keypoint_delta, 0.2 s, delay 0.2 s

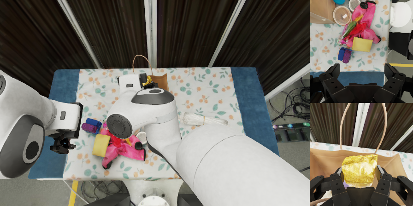R -59 642 342, 11 69 71, 98 -18 2, 57. L -283 580 136, 1 100 2, 0 2 -100, 85. Camera 896, -2 92 38, 100 3 0

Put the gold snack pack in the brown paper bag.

R497480483504499500495501500
